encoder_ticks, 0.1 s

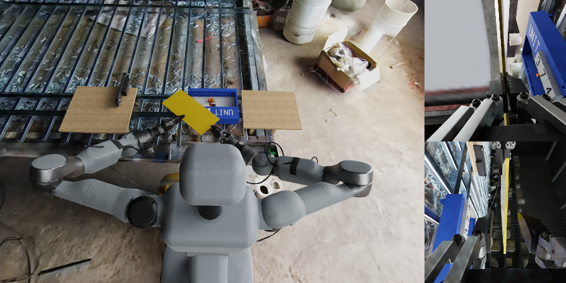R joints 27 20 -92 131 -17 -16 24, 442 -6 259, 67 75 -1, 0 1 100, 35. L joints 127 17 -63 -110 17 -16 -36, 511 142 261, 62 -79 0, 1 0 -100, 3. Camera -197 8 1206, 51 -1 -86, 2 -100 3
2359,2281,997,3535,1859,1869,2322,35,3498,2237,1330,800,2242,1865,1641,3

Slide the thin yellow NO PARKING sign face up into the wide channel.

2357,2309,1007,3521,1875,1857,2323,34,3498,2237,1330,800,2242,1865,1641,0
